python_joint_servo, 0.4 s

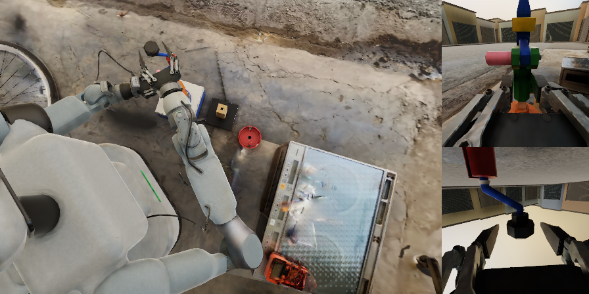R joints -15 67 -41 113 -127 14 1, 354 284 587, 18 98 0, -98 18 0, 70. L joints -74 72 132 -100 -29 -30 37, 352 286 330, 92 -38 4, -38 -93 -1, 26. Camera 319 -126 1253, 6 9 -99, 83 -56 0
right.servo_j([-0.262, 1.171, -0.719, 1.976, -2.224, 0.247, 0.016])
right.gripper.move(0.070)
left.servo_j([-1.296, 1.249, 2.312, -1.743, -0.506, -0.531, 0.642])
left.gripper.move(0.026)

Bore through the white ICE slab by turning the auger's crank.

right.gripper.move(0.016)
left.servo_j([-1.291, 1.248, 2.313, -1.745, -0.502, -0.521, 0.638])
left.gripper.move(0.000)
